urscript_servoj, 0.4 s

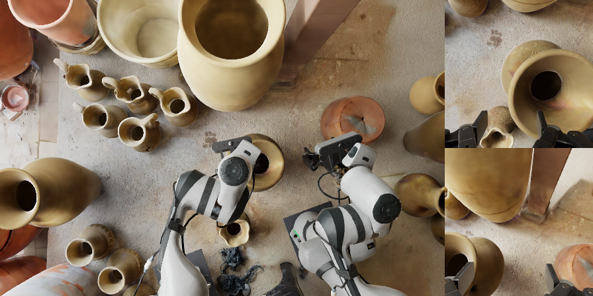R joints -5 -63 -5 -159 0 124 -9, 352 -355 592, 49 0 -87, 0 -100 0, 89. L joints -16 -5 -29 -116 -7 112 -34, 365 -90 515, -3 -6 -100, -14 -99 7, 65. Camera 410 -59 1612, 4 0 -100, -35 -94 -1
servoj([-0.0896, -1.1058, -0.0869, -2.7748, 0.0039, 2.1687, -0.1554]) # right
rq_move(2) # right
servoj([-0.2709, -0.0930, -0.5063, -2.0259, -0.1209, 1.9537, -0.5919]) # left
rq_move(69) # left

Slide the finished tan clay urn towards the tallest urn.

rq_move(0) # right
servoj([-0.2753, -0.0814, -0.5163, -2.0647, -0.0934, 2.0130, -0.6121]) # left
